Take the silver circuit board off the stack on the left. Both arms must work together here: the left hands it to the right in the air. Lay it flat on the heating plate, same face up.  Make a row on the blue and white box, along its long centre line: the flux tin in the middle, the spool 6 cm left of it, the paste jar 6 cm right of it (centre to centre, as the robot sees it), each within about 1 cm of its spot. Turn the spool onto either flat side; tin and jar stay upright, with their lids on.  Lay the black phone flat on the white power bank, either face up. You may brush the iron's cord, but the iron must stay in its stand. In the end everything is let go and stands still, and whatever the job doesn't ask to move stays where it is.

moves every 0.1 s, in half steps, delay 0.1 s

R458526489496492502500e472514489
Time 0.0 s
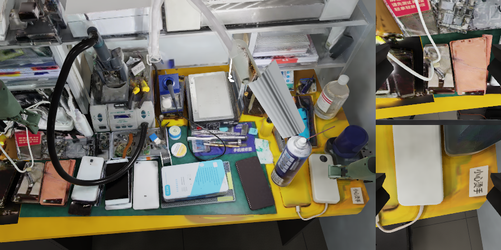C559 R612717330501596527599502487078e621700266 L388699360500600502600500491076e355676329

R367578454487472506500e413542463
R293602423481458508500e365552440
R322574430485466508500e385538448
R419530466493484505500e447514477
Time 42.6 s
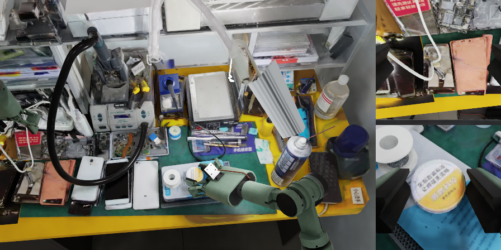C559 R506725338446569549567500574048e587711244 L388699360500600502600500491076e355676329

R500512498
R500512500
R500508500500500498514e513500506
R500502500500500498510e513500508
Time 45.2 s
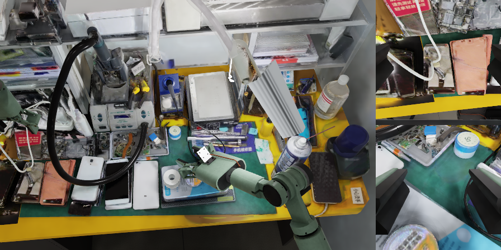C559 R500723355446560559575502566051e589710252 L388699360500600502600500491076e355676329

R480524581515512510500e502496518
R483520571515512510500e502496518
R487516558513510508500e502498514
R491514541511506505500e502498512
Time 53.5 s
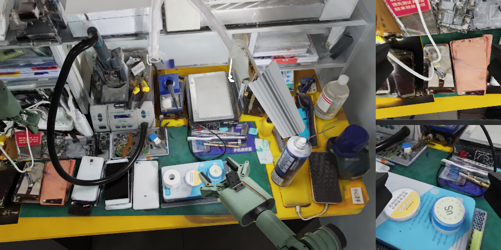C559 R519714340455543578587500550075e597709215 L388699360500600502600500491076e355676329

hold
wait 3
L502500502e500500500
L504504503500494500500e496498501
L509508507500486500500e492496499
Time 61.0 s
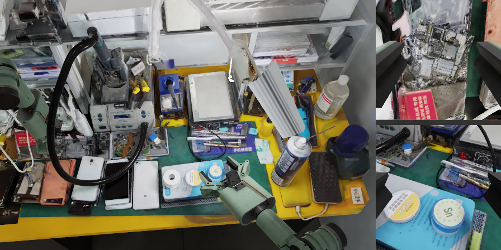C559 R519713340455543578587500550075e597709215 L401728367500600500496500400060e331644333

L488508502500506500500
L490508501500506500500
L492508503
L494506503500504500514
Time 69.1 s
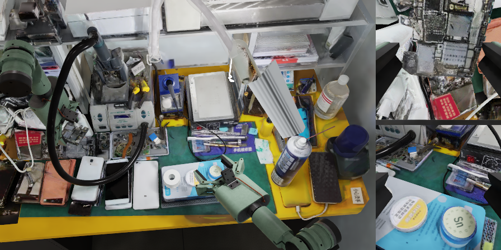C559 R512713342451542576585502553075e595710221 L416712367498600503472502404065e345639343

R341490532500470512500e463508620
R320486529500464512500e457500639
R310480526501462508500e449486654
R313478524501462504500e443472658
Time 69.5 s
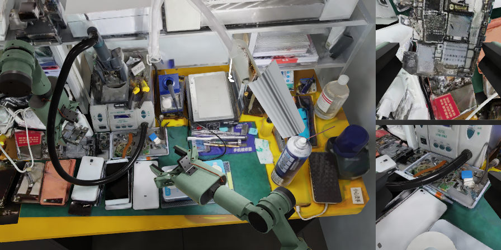C559 R478713348432538562570509571075e587710245 L416712367498600503472502404065e345639343

R325478522502464500500e440456659
R346480524503470494500e441440651
R371480529505474491500e441430637
R394478536507478489500e445424620
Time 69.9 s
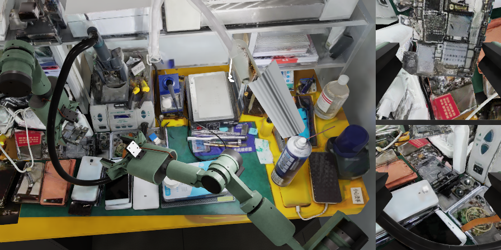C559 R444710353419540544550507586075e576701276 L416712367498600503472502404065e345639343

R418482541507486489500e450424601
R441482540507490491500e459432578
R462484535505494491500e469446554
R479488523503498496500e480466531
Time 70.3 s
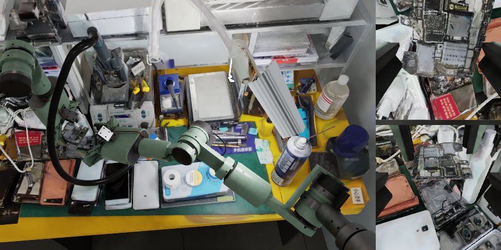C559 R429707361418544538542500591075e567687295 L416712367498600503472502404065e345639343

R491494507e493486511
hold
hold
hold
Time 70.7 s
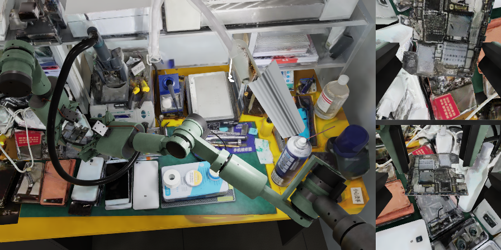C559 R427705362419544538541498591075e565684299 L416712367498600503472502404065e345639343

hold
R494504503
R491506505
R490506503
R492506503
R492506501
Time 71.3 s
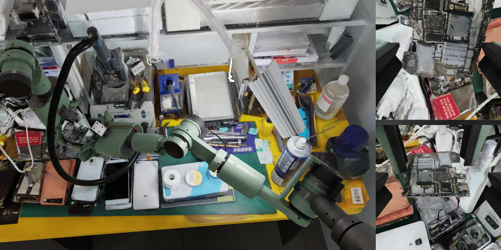C559 R425707363419544538542499591075e563683299 L416712367498600503472502404065e345639343

R492506501500498500500
R492504501
R494504503
R494504503
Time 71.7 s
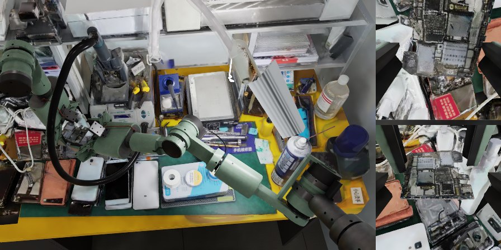C559 R424708364419544537541499591075e562682299 L416712367498600503472502404065e345639343

R496504502
R496502501
hold
R496502501
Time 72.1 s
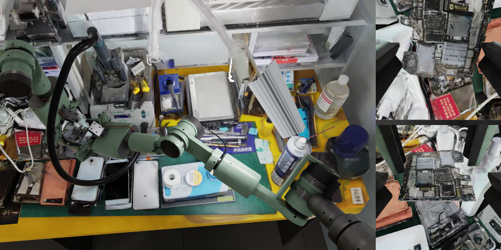C559 R423709364418544537541499591075e561682299 L416712367498600503472502404065e345639343

R496502502
R496502501
R496502501e491504491
R496502501
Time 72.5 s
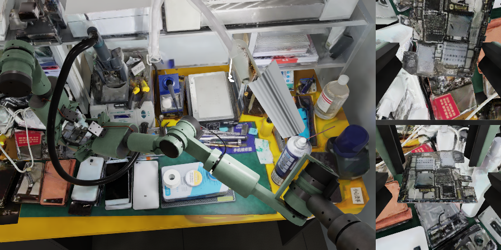C559 R422709364418544537541498591075e561682299 L416712367498600503472502404065e345639343

R496502501
R496504502
R496504502
R496502501
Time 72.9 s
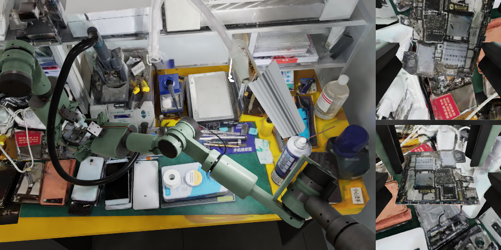C559 R421710365419545537541498591075e559682298 L416712367498600503472502404065e345639343

hold
hold
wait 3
R500500500500498500495
R500500500500498500495
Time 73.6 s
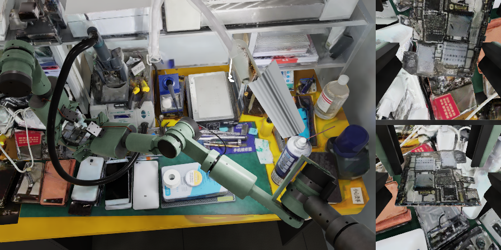C559 R421710365418544537540498591075e559682298 L416712367498600503472502404065e345639343

R500500500500500500495
R500500500500500500492
R500500500500500500492
R500500500500500500492
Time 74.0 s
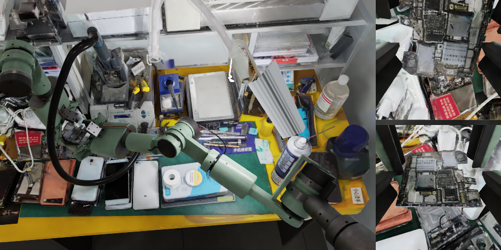C559 R421710365418544537540498592066e559682298 L416712367498600503472502404065e345639343

R498500500500500500492
R500500500500500500495
R500500502500500500495
R500500500500500500506
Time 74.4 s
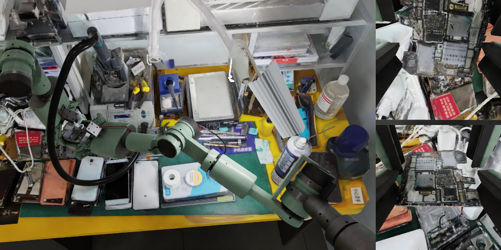C559 R421710365418544537540498592063e559682298 L416712367498600503472502404065e345639343

hold
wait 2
L500500500500500500514
L500500500500500500511
L500500500500500500509
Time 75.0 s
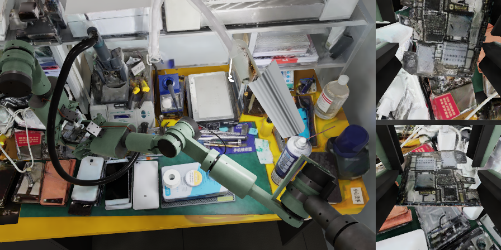C559 R421710365418544537540499592063e559682298 L416712367498600503472502404069e345639343

hold
hold
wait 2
L498488500
L494478501
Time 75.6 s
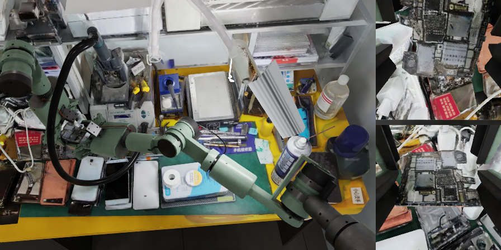C559 R421710365418544537540499592063e559682298 L416712367498600503472502404074e345639343

L494480503
L492480503
L488476502500496500500
L486474504
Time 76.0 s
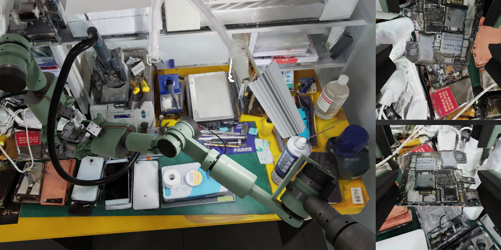C559 R421710365418544537540499592063e559682298 L415707367498600502473502404074e344637343

L488474503500496500500
L488476503
L488474503500496500500
L486474504500494500500
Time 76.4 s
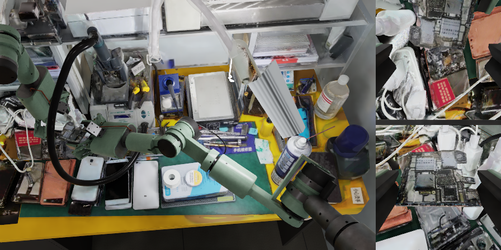C559 R421710365418544537540499592063e559682298 L412702368498600502475502403074e342634343

L486474504
L486474504500496500500
L488474503500494500500
L488478503
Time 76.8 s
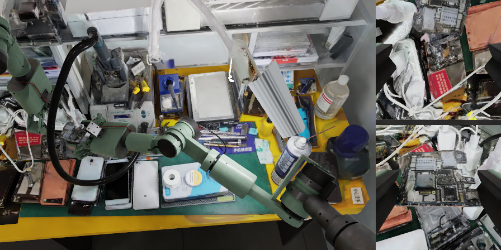C559 R421710365418544537540499592063e559682298 L409697368498600502478502402074e341632343

L494488503
hold
hold
hold
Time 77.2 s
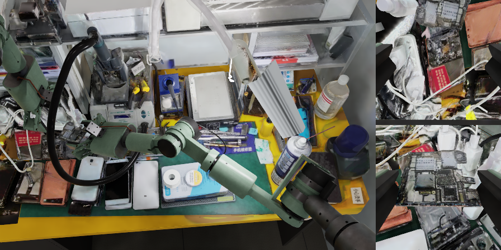C559 R421710365418544537540499592063e559682298 L408695369498600502480502402074e340630343

Re500502500
R504500499502502500500e503506496
R510500499504504499500e509514489
R516498498506504501500e512520484
R522496501508506501500e517526478
R531494506508510501500e519530473
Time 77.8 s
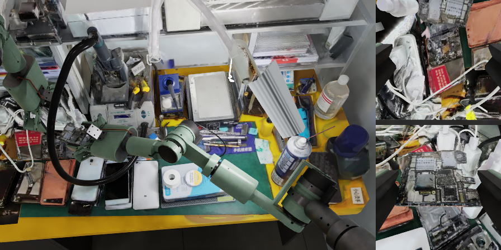C559 R422709363419543540542495591063e560685295 L408695369498600502480502402074e340630343

R537486507510512503500e522532469
R548482512514516502500e525536462
R557476519517518504500e527538458
R566470524517520504500e526538454
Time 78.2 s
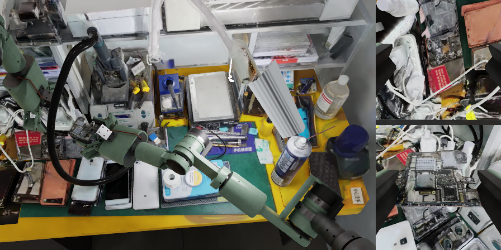C559 R431705366423537551551489585063e565691289 L408695369498600502480502402074e340630343

R576462527517524506500e528536452
R589454531519526506500e528536448
R599450534519528506500e529534446
R609444533519530508500e529532446
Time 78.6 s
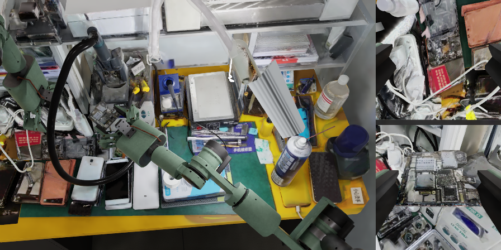C559 R447696372432526569566481573063e570699279 L408695369498600502480502402074e340630343

R617438530521530507500e529530444
R624436525521532507500e527526444
R626436520521532507500e525524446
R623438515519528506500e524520449
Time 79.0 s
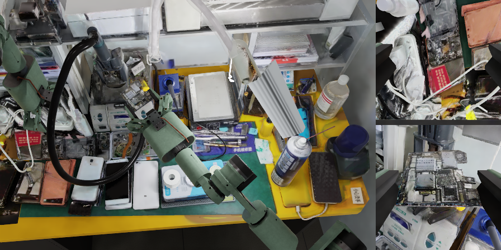C559 R472682378448510585582477552063e576705268 L408695369498600502480502402074e340630343

R620440507517526504500e522516453
R611444502517526504500e519514457
R595450498515522504500e516510464
R578460496513516504500e512508470
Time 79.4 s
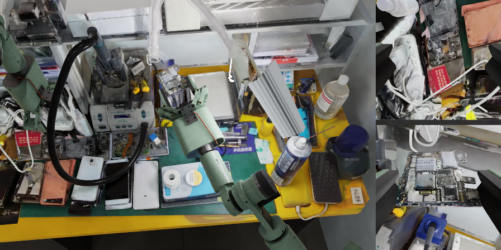C559 R496670379465497594591475533063e580708259 L408695369498600502480502402074e340630343

R558470497508512503500e509506479
R534484498504508499500e505502489
R512494498e501500496
hold
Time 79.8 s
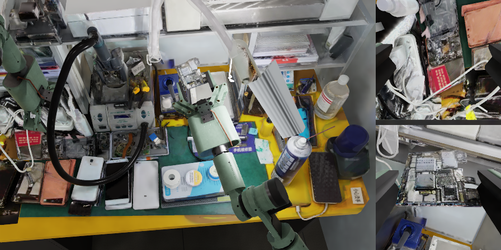C559 R506664379473491596594475524063e582709255 L408695369498600502480502402074e340630343

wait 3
R504512514496502502500e497498504
R514542551486508504500e487494522
R530582593476514505500e473486544
R539608620467518508500e463478561
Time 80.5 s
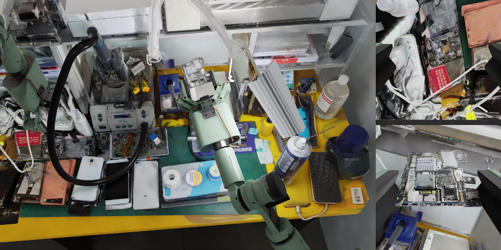C559 R509671386477498597595477522063e580708258 L408695369498600502480502402074e340630343

R546628627459522511500e457470574
R545634613456524516500e453464576
R536630592456522516500e455460572
R522614566460520515500e459462562
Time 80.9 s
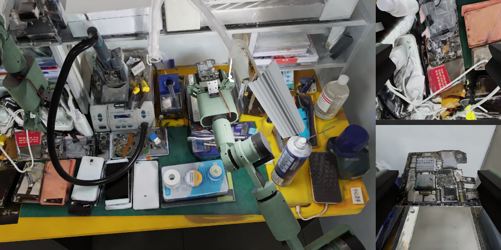C559 R519699411492526596599491510063e572702272 L408695369498600502480502402074e340630343

R513588541470516514500e468468546
R503550520483508508500e481480527
R499518506492502503500e493492511
hold
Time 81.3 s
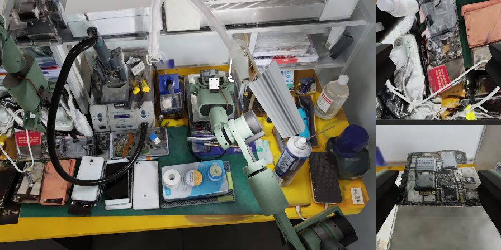C559 R522715419498544590600500502063e566697280 L408695369498600502480502402074e340630343

hold
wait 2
R500512500494500499500
R500524500490500499500
R500522500490500501500
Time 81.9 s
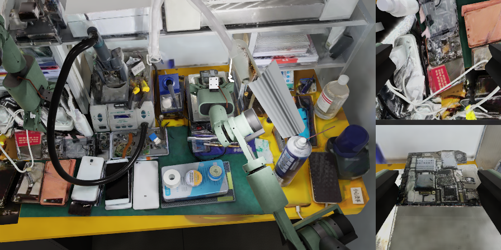C559 R522717419498547588600500502063e566696282 L408695369498600502480502402074e340630343

R500522500490500501500e522490527
R500526500488500500500e525486535
R504520501490500497500
R502514502
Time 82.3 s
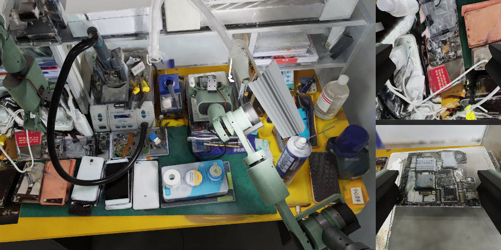C559 R521722418498554584600501502063e568694286 L408695369498600502480502402074e340630343

R500514502
R498508500500500500514e513500506
R498502500500500500513e513500506
R502498502502500500511
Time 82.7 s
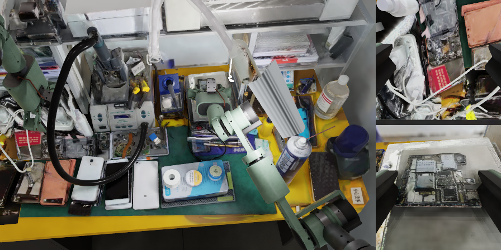C559 R520724418498555583600501502067e569693287 L408695369498600502480502402074e340630343

R502500500500500500505
hold
hold
hold
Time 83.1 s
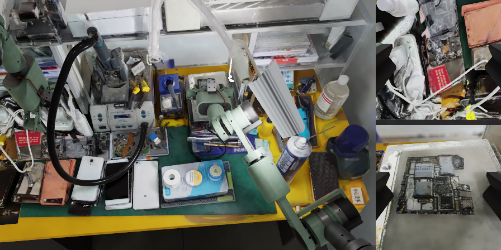C559 R520724418498555583600501502074e569693288 L408695369498600502480502402074e340630343

R500488500
R500476500
R500470500506500501500
R500470500512500500500e522506501
R500474500512500500500e525506503
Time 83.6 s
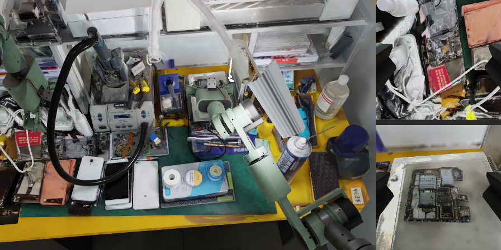C559 R520719418497552585600502502074e570693288 L408695369498600502480502402074e340630343

R502482502508500499500
R502482500508500499500
R502476500510500499500
R500472500512500500500
